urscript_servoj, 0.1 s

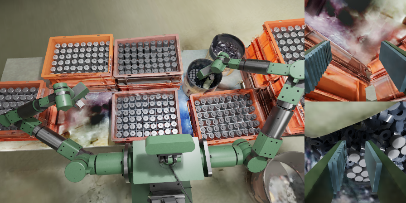R joints 39 72 -50 -97 -56 -48 27, 512 -309 113, 15 7 -99, -45 90 0, 22. L joints -22 36 -21 -125 -114 118 61, 334 441 240, 16 14 -98, -68 74 0, 59. Camera -24 52 1128, 35 -1 -94, -6 -100 -1
servoj([0.6783, 1.2650, -0.8744, -1.6911, -0.9697, -0.8379, 0.4684]) # right
rq_move(189) # right
servoj([-0.3921, 0.6348, -0.3647, -2.1770, -1.9868, 2.0655, 1.0723]) # left
rq_move(79) # left

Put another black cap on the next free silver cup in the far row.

servoj([0.6554, 1.2758, -0.8836, -1.6817, -0.9817, -0.8212, 0.4778]) # right
rq_move(188) # right
servoj([-0.3894, 0.6393, -0.3637, -2.1735, -1.9869, 2.0618, 1.0752]) # left
rq_move(78) # left
